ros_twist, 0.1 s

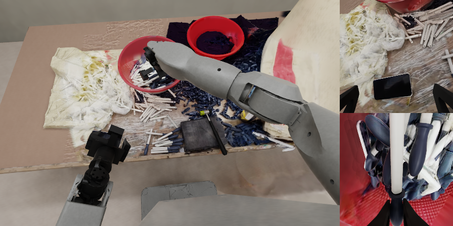R 693 31 158, 26 -17 -95, 91 37 18, 16. L 358 252 238, 77 0 -63, -33 -85 -41, 89. Base. Head -6 66. Camera 165 55 841, 41 -4 -91, -10 -100 0

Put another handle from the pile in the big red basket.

right_twist: {linear: {x: 0.023, y: 0.012, z: -0.004}, angular: {x: 0.04, y: -0.06, z: -0.03}}
right_gripper: {position: 0.009}
left_twist: {linear: {x: 0.000, y: 0.000, z: 0.000}, angular: {x: 0.00, y: 0.00, z: 0.00}}
left_gripper: {position: 0.089}
cmd_vel: {linear: {x: 0.000, y: 0.000}, angular: {z: 0.00}}
head: {pan: 0.00, tilt: 0.00}
